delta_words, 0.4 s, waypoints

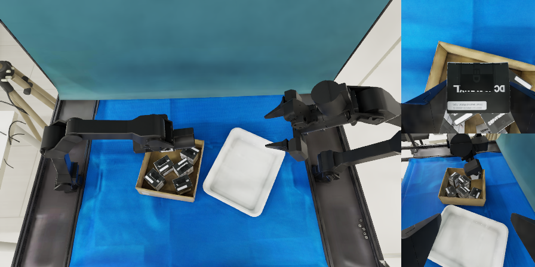R 184 624 321, -78 62 7, 9 1 100, 86. L -129 806 371, -3 91 41, 100 0 9, 57. Camera 940, -1 89 45, 100 1 0

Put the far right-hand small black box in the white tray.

R right 32 up 5 near 3 tipaway 0 L right 68 up 5 near 31 tipaway 2 cw 30 tipright 1 close 4
